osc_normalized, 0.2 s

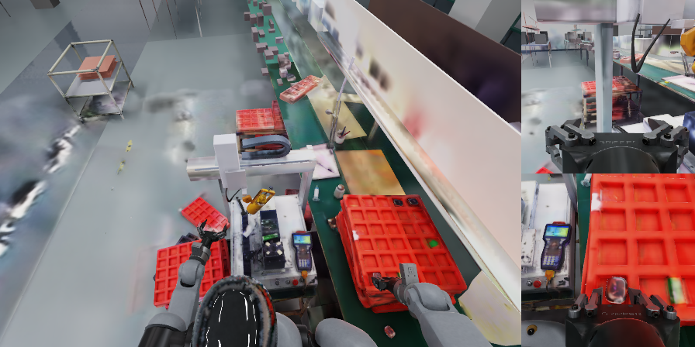R 255 -474 285, 48 2 -88, 4 -100 0, 40. L 540 215 192, 95 -16 -26, -17 -99 0, 102. Camera -61 -50 1282, 64 4 -76, 3 -100 -2

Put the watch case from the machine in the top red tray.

[-0.004, 0.008, -0.002, 0.000, 0.000, 0.000, 0.25, 0.000, 0.000, 0.000, 0.000, 0.000, 0.000, -1.00]
